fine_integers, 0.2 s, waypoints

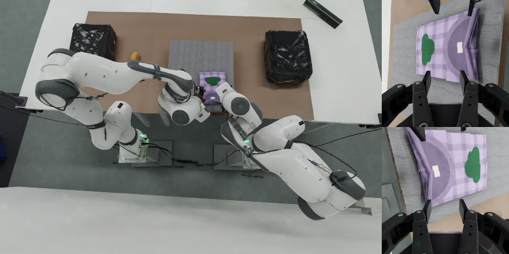R 207 -152 165, 50 4 -86, 86 -9 50, 50. L 208 -38 170, 62 -29 -73, -77 -7 -63, 51. Camera -221 8 1101, 25 1 -97, 5 -100 0
20687,-15211,16544,20193,18749,5872,5035,20800,-3825,17008,-18754,19387,-10030,5052

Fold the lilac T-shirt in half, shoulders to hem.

19995,-15255,18363,20163,18721,5893,4981,19883,-3309,18479,-18750,19434,-9936,4981
